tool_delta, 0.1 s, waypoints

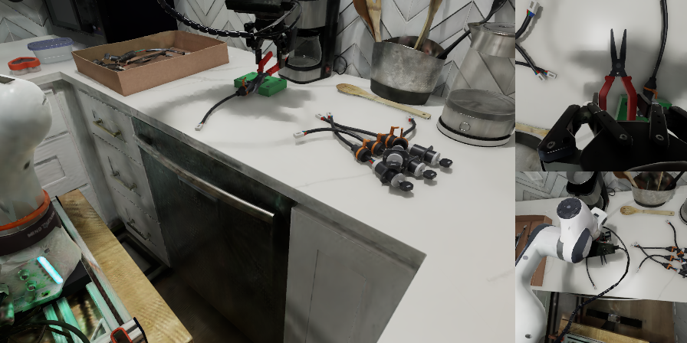R 29 272 880, 1 100 1, -85 1 53, 63. Camera 392, -1 58 81, 100 2 0

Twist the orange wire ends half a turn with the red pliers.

R465526487499500501499
